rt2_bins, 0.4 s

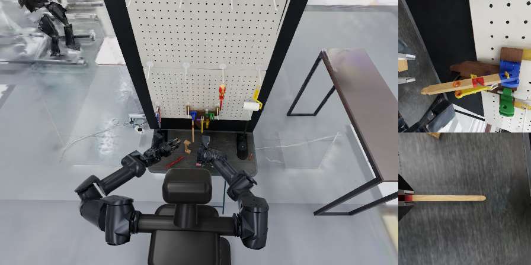R 527 -64 44, 37 -6 -93, -16 -99 0, 8. L 534 105 229, 69 -66 -31, -65 -75 13, 23. Camera -149 -43 1369, 55 1 -83, 3 -100 1

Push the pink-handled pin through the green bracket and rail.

0 112 136 171 119 90 143 255 128 128 128 128 128 128 202
